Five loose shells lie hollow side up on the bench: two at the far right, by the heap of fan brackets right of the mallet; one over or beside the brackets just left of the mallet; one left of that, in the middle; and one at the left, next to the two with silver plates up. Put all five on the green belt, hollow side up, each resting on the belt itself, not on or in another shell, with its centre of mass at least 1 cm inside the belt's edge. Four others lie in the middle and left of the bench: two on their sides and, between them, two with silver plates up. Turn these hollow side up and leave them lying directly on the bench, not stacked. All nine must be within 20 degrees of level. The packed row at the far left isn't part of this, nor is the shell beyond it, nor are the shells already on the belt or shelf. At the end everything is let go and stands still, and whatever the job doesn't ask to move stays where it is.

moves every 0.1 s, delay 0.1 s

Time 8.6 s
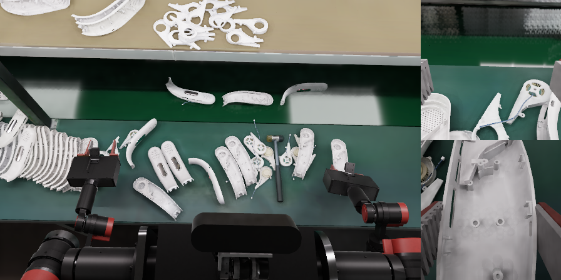C568 R615779338513576564598500480048e623766238 L414769358501535594600498500071e412760219

R513504515500502499490e502501510
R521505523501504498490e503502516
R528505529501504497490e504502520
R535506534501505497490e505501524
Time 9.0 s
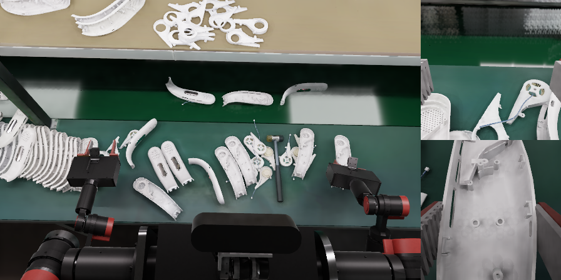C568 R620782344515576563597499478048e624766243 L414769358501535594600498500071e412760219

R540506539501506497490e505500528
R545505541501507497490e506499532
R549504543501507497490e507497534
R553503544501508497490e507495536
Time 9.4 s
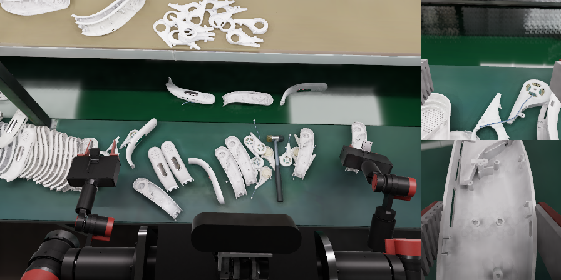C568 R636784358523575562595495470048e626767253 L414769358501535594600498500071e412760219

R555502544502508498490e508493537
R556502542501508498490e508491537
R556502539501507499490e508488539
R554500538501507499490e508486539
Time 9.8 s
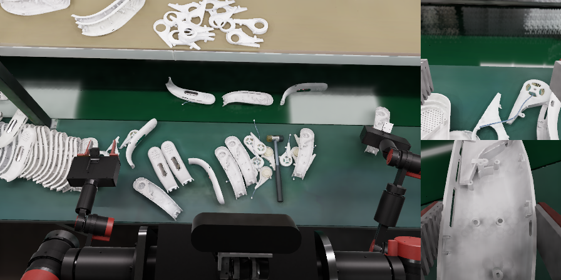C568 R662786378534573559591492458048e630763271 L414769358501535594600498500071e412760219

R550501535500507500490e509483539
R546500533500506501490e509481538
R542500530500505502490e508479536
R536500528500504502490e508478533
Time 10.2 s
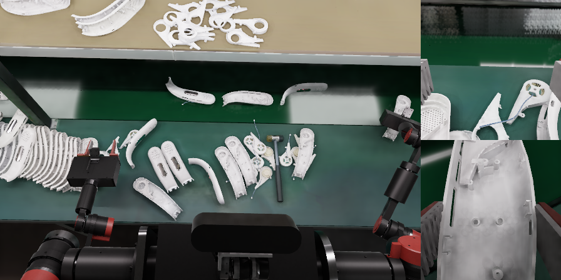C568 R683788392539574556586492450048e633756286 L414769358501535594600498500071e412760219

R531500527501503502490e508477530
R525500525501502503490e507477528
R518500522500502503490e507477525
R513499521500501503490e507478522
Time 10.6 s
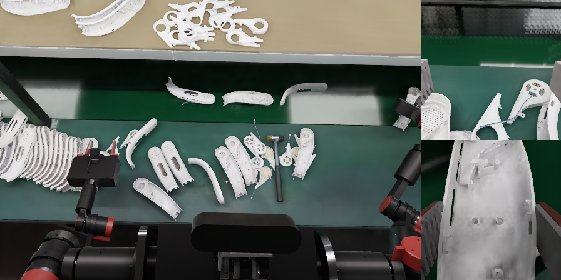C568 R695789402538575554584496447048e637747299 L414769358501535594600498500071e412760219

R509498519501500503490e506479519
R505498517501499503490e504482516
R502499514500499503490e504483513
R501498511e504486510
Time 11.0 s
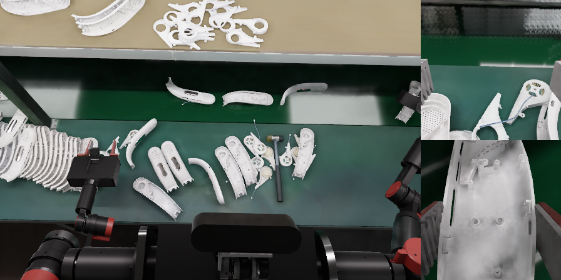C568 R699789410535576555585499447048e639739306 L414769358501535594600498500071e412760219

R500498508501500501490e502491506
R500499505e501495503
R500499502e501497502
hold
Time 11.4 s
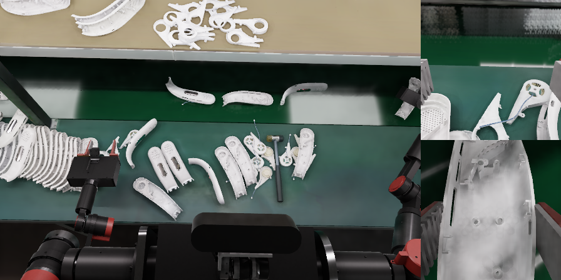C568 R699788412533576555585501447048e640735309 L414769358501535594600498500071e412760219

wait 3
R500506500
R500512500
R500514500
R500510500
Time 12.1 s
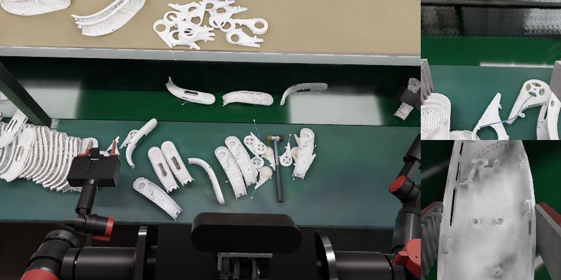C568 R699791413533576555585501447048e640735309 L414769358501535594600498500071e412760219

R500506500
R500503500500500500517
R500501500500500501517
R501500500500500500514
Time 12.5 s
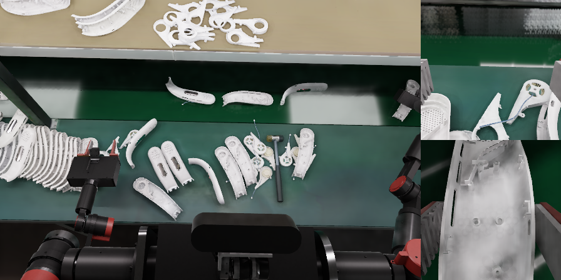C568 R699793413534576555585501447050e640735309 L414769358501535594600498500071e412760219

hold
hold
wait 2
R500480500
R500460500
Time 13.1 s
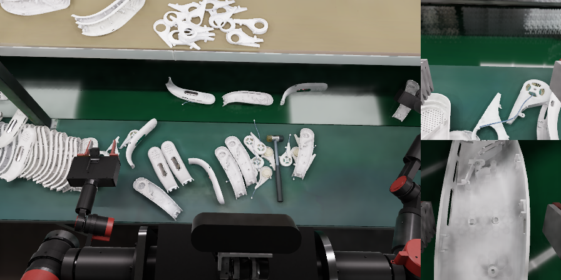C568 R699792412533577555585501447064e640735309 L414769358501535594600498500071e412760219

R487453494500500500506
R473455487500500500506
R462464482
R458469480
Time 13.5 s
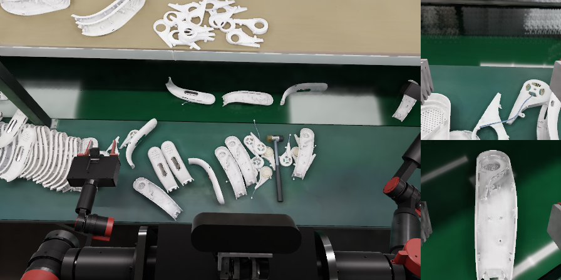C568 R693773409534576555585501447070e636738308 L414769358501535594600498500071e412760219

R456471478
R456470478
R474484488
R493497498
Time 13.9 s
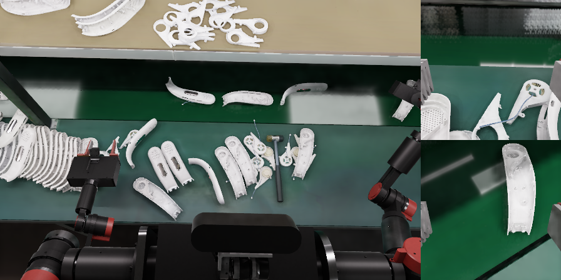C568 R675761401533576556585501448070e628744306 L414769358501535594600498500071e412760219

hold
hold
hold
R496501498e499503498
R481506492499499498500e495510491
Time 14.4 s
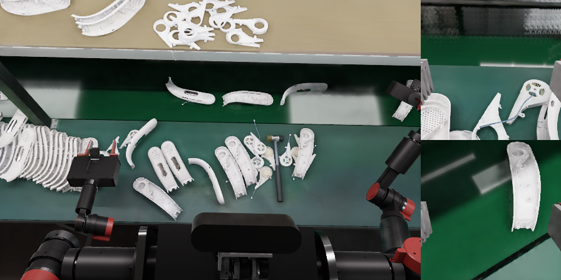C568 R674761401533576556585501448070e627745305 L414769358501535594600498500071e412760219

R462513485498498495500e489520482
R440521477497496493500e483527473
R422526469498494494500e480531464
R407528459499492496500e478531457
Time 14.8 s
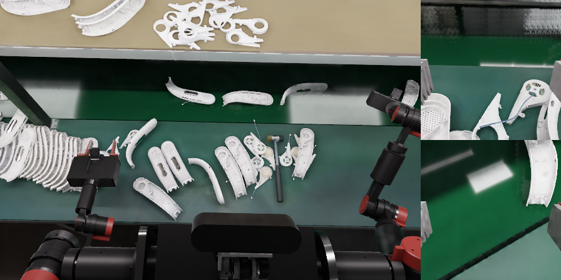C568 R655766394537575555587494450070e622753297 L414769358501535594600498500071e412760219

R397528449499490498500e478529453
R395525441500489502500e478524451
R403520436500489505500e480519452
R417514438500491506500e484514458
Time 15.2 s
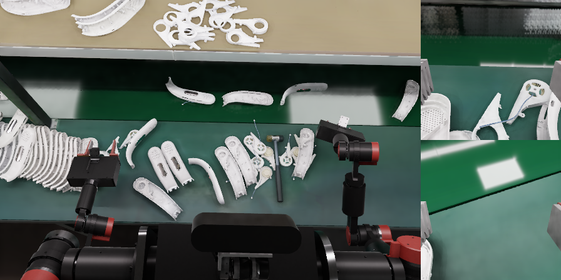C568 R612777373529575560593493463070e613764279 L414769358501535594600498500071e412760219

R437508449500493506500e488509467
R463504469500495504500e493505480
R486501488e497502492
R497500498
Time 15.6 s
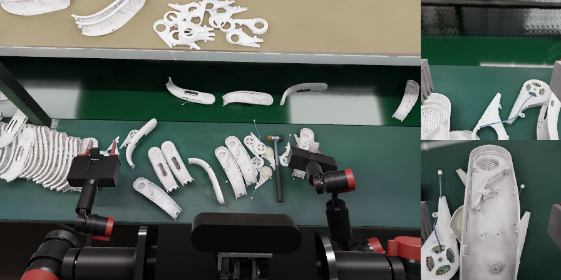C568 R589780355518576562596500472070e608768266 L414769358501535594600498500071e412760219

hold
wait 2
R501506499
R501512498500501500500
R500514498
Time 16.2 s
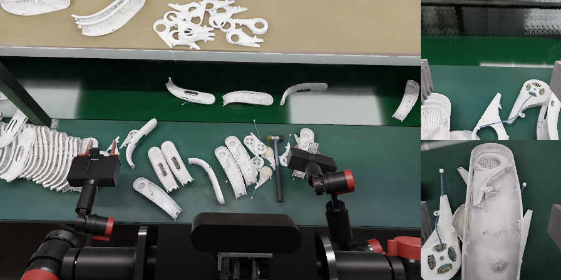C568 R589781355518576562596501471070e608768265 L414769358501535594600498500071e412760219

R500510499
R500511499
R500513500
R500514499
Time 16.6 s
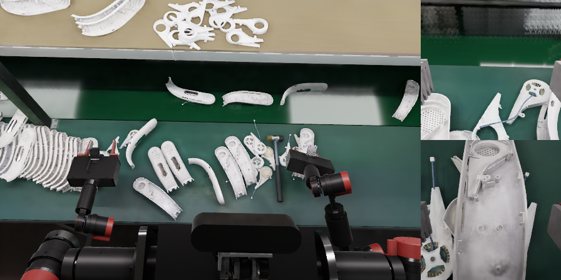C568 R589786355519576562596501471070e609769262 L414769358501535594600498500071e412760219

R500510499
R501505500500501500460
R501501500500501500460
R500500500500500500460
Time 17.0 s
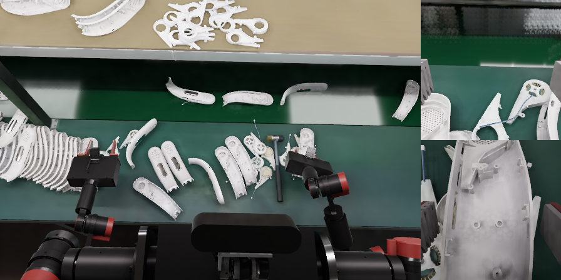C568 R589790355519576562595501470061e610769260 L414769358501535594600498500071e412760219

R500500500500500500460
R500500500500500500460
R500500500500500500460
R500500500500500500460
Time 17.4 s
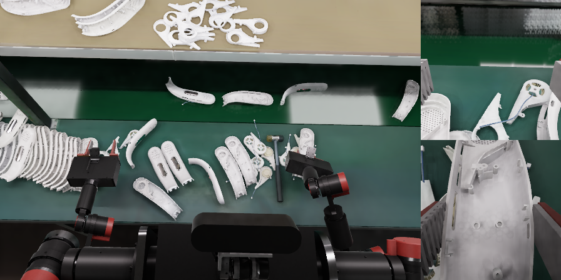C568 R589790355519576562595500470048e610769261 L414769358501535594600498500071e412760219

R500476500
R500452500
R499466502
R499491501
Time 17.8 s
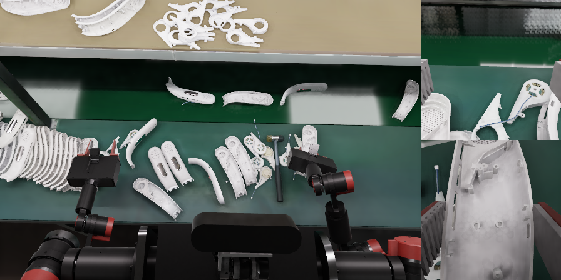C568 R589779354519576562595500470048e607768266 L414769358501535594600498500071e412760219

hold
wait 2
R502500503e500500502
R509501512500501499490e502499506
R519503522500502497490e503498511
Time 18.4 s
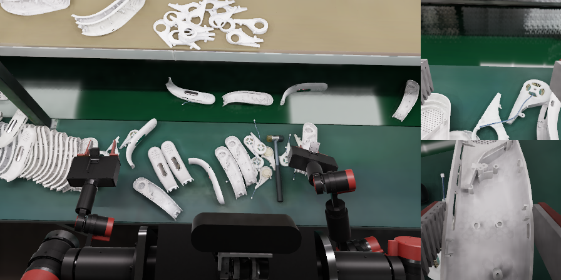C568 R590778355519577561595500470048e607768268 L414769358501535594600498500071e412760219

R530503533500504496490e505496516
R539504541500505496490e507495520
R548503546501505495490e509493523
R556503549500506495490e511491525
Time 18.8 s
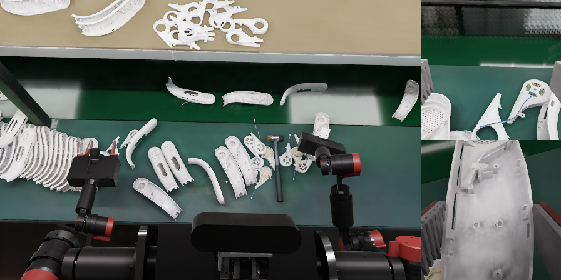C568 R604780370527575560593495464048e609766275 L414769358501535594600498500071e412760219

R562503549500506496490e511489529
R566503549500506497490e512487529
R569503546500507498490e512485530
R568502542500506500490e513482530
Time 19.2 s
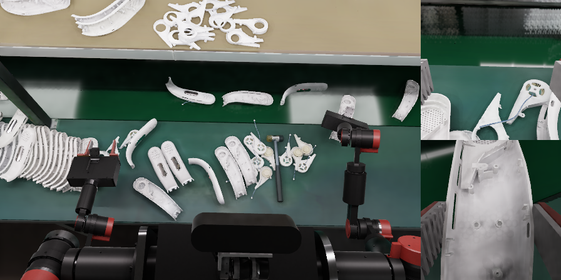C568 R631782390536574557589489456048e614761287 L414769358501535594600498500071e412760219

R565503537500505501490e513481529
R561504534501505502490e513480528
R554505530501504503490e513479526
R546504526501503504490e512479523
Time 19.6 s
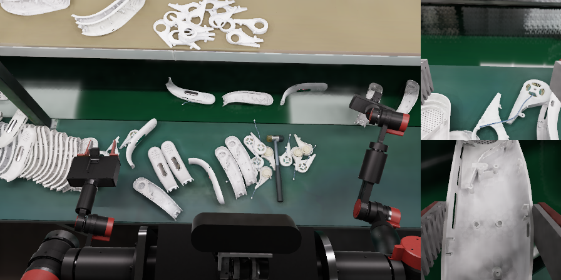C568 R658784405539574554586491450048e619753298 L414769358501535594600498500071e412760219

R537504522502502504490e511480521
R529504519502502504490e510482517
R522504516501501504490e509483515
R516501513502500504490e507486512
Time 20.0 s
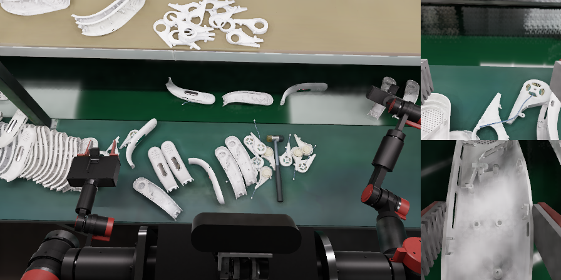C568 R672787413536576554585497447048e624745306 L414769358501535594600498500071e412760219

R510501510502500503490e505490508
R505501506e503494505
R502500502e502497502
hold
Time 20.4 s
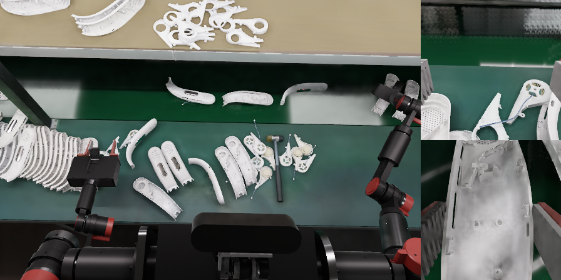C568 R676787417534576556585501447048e626742309 L414769358501535594600498500071e412760219

hold
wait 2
R500506500
R500512500
R500514500
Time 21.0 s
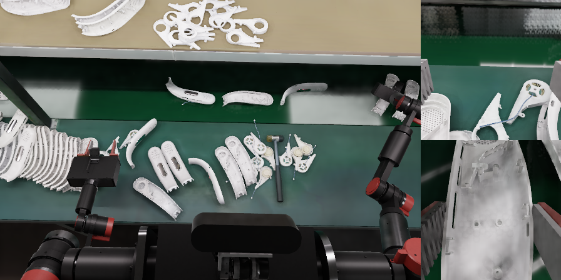C568 R677788417534576556585501447048e626742309 L414769358501535594600498500071e412760219

R500510500
R500506500
R501502500500500500517
R501501500500500500517
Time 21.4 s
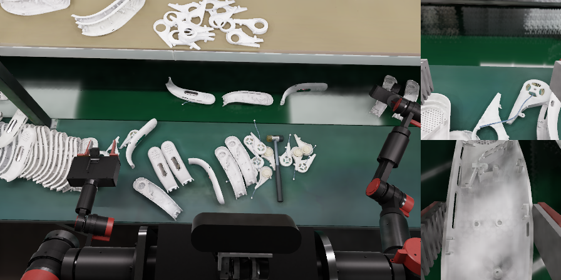C568 R677792417534576556585500448048e626742309 L414769358501535594600498500071e412760219

R500500500500500500514
hold
hold
hold
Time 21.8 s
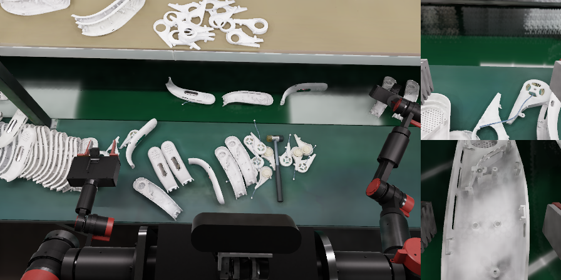C568 R677792417534576556585500448064e626742309 L414769358501535594600498500071e412760219

hold
R501480500
R500460500
R487453494500500500506
R473455487500500500506
R462462483
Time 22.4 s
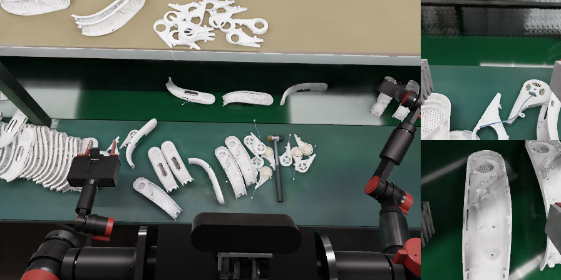C568 R676779416535576555585500447067e625741310 L414769358501535594600498500071e412760219

R458468480
R474484488
R493497497
hold
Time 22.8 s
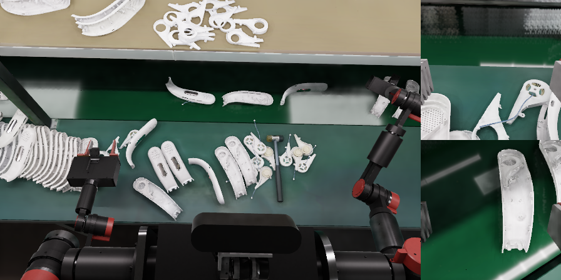C568 R660766410534575556586500448070e617744309 L414769358501535594600498500071e412760219

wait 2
R490502501500499500500e497501500
R462508504498494501500e489503499
R426515505495487502500e479505498
R391520501493480502500e468506496
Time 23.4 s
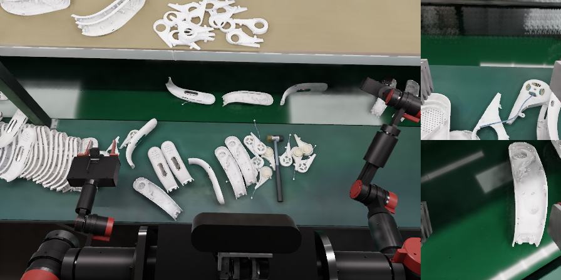C568 R651768411530577556588500453070e613745309 L414769358501535594600498500071e412760219

R364523492491475502500e460507493
R346524477490472503500e455506490
R337521459490470502500e452506486
R337517440490468501500e451504483
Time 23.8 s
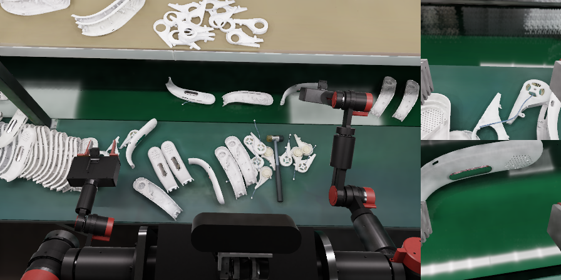C568 R592778406507585552599499488070e598748306 L414769358501535594600498500071e412760219

R407507461494481501500e471501490
R415504453495481500500e472500488
R388504426493474498500e463499482
R379500408493470498500e458496479
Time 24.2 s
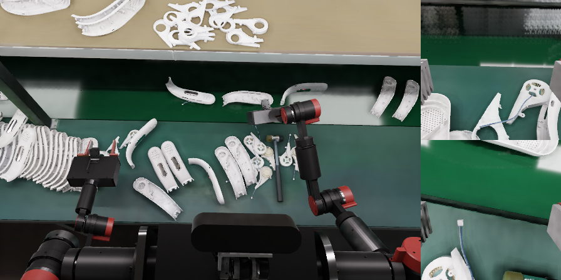C568 R551781390492589544599500517070e584748301 L414769358501535594600498500071e412760219

R406497413494474498500e465496480
R429495424496479498500e471495482
R451495442498484498500e479496486
R473497465499491499500e487497492
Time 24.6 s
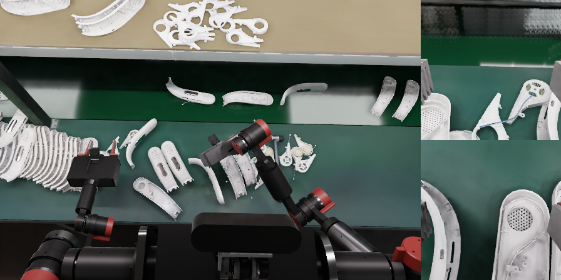C568 R505781351480593529583500556070e568747293 L414769358501535594600498500071e412760219

R490498487499497500500e495498497
R498500498
hold
hold
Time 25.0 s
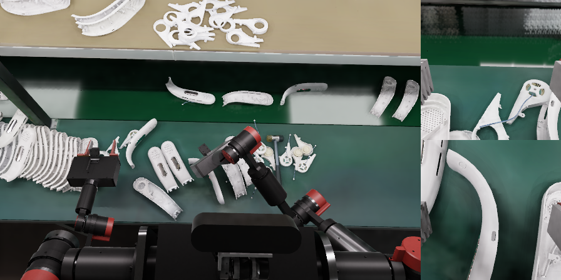C568 R500780345479594527579501561070e566747291 L414769358501535594600498500071e412760219

hold
R501506499500500500474
R501512499500500500474
R502514498500500499483
R501509498500499500494
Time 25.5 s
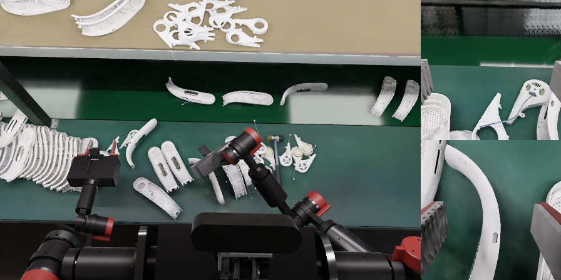C568 R500783345478594527580501561049e566748290 L414769358501535594600498500071e412760219

R500509499
R500513500
R500515500
R500515500
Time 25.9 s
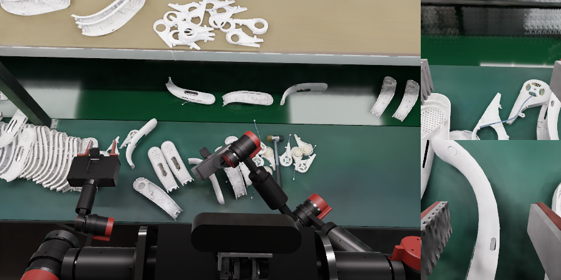C568 R500787345478594527580501560046e568749289 L414769358501535594600498500071e412760219

R500514500
R501510500
R501504500500500499460
R500501500500500499460
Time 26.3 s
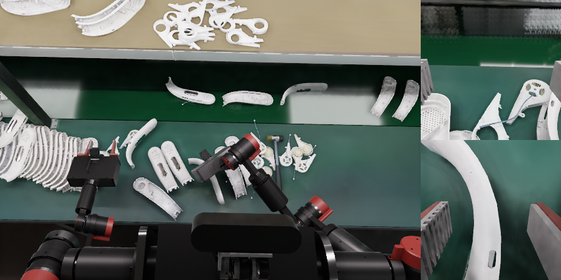C568 R501792345479594527580501560041e569751287 L414769358501535594600498500071e412760219

R499500500500500500465
R500500500500500500477
R500500500500500500486
R500500500500500500486
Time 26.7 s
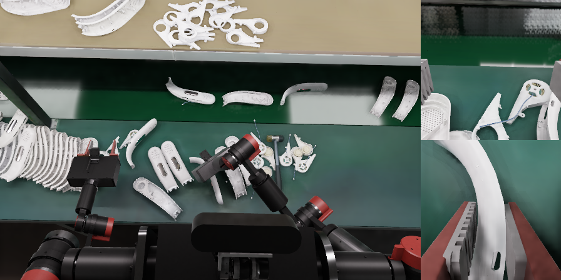C568 R501793345479594527580501560015e569751288 L414769358501535594600498500071e412760219

R500500500500500500486e503500503
R500476500
R499452500
R514448503501500501489
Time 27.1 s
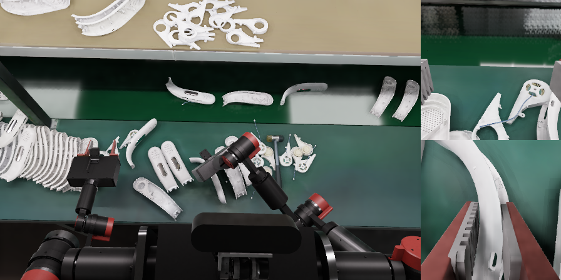C568 R501787344480594526580500561012e569749290 L414769358501535594600498500071e412760219

R529453505500500501489
R541461508500501500489
R545466509
R547470509
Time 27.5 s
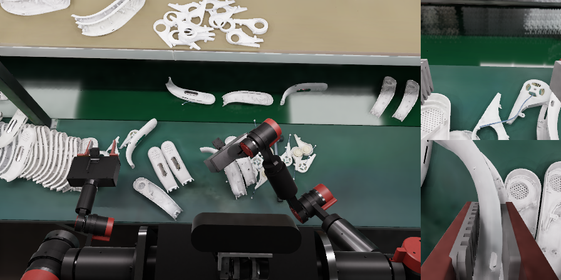C568 R513768346479594527579500561012e571745297 L414769358501535594600498500071e412760219

R547470508
R548469509
R548469509
R527482505
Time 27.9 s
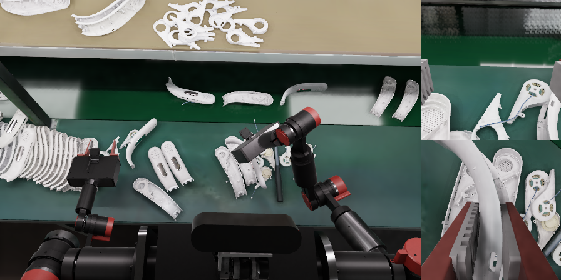C568 R534755349479594527580500561012e579743305 L414769358501535594600498500071e412760219

R507495502
hold
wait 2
R506505505501502499490e504503499
R524519519504507495490e516512496
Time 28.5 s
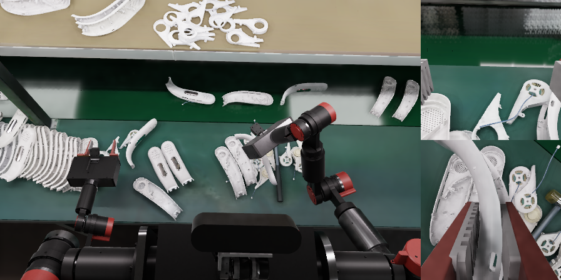C568 R539752350479594528580500560012e583742308 L414769358501535594600498500071e412760219

R548537533509512489490e530523489
R574550540513516482490e544531480
R595555537516516476490e554535471
R609551528518512471490e561534461
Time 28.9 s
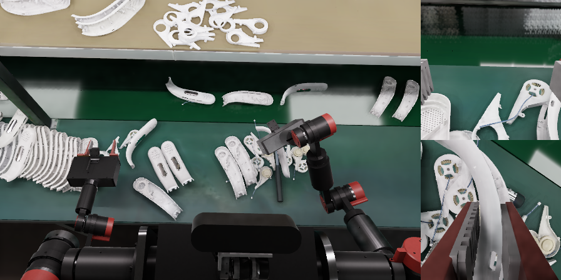C568 R562768364504590543587475543012e596751301 L414769358501535594600498500071e412760219

R613542516517506467490e564529453
R606529504515501465490e563521450
R589516495512496466490e557513450
R567508490509493470490e549505454
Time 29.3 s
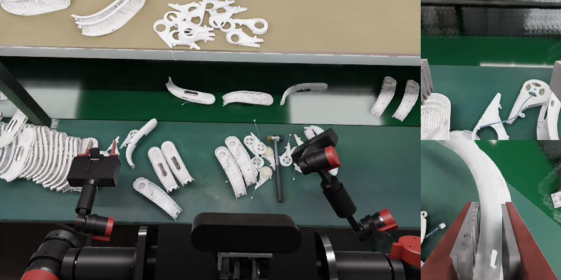C568 R607783369546565561566429526012e621762283 L414769358501535594600498500071e412760219

R545503489506492477490e538500464
R524501492503494486490e523499478
R508500497501498495490e508499492
hold
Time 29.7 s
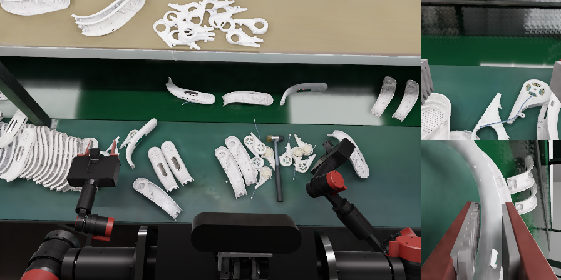C568 R624785365556545569540412525012e635763269 L414769358501535594600498500071e412760219

hold
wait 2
R500506500
R500512500
R500514499
